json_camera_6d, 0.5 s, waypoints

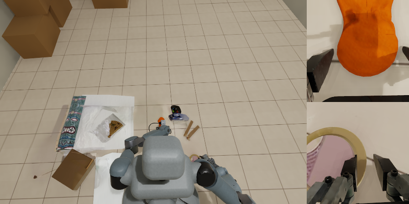R 431 520 1500, -29 -9 95, 87 -44 23, 25. L 95 272 1698, -1 7 100, 100 -8 2, 92. Camera 1609, -3 -51 -86
{"right": {"position": [0.431, 0.520, 1.500], "rotation": [-0.398, -0.894, -0.203, 0.869, -0.439, 0.227], "gripper": 0.025}, "left": {"position": [0.095, 0.272, 1.698], "rotation": [-0.085, -0.994, 0.073, 0.996, -0.084, 0.016], "gripper": 0.092}}

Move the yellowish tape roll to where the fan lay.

{"right": {"position": [0.430, 0.520, 1.501], "rotation": [-0.399, -0.894, -0.204, 0.869, -0.440, 0.228], "gripper": 0.024}, "left": {"position": [0.097, 0.271, 1.700], "rotation": [-0.082, -0.994, 0.074, 0.997, -0.081, 0.019], "gripper": 0.091}}
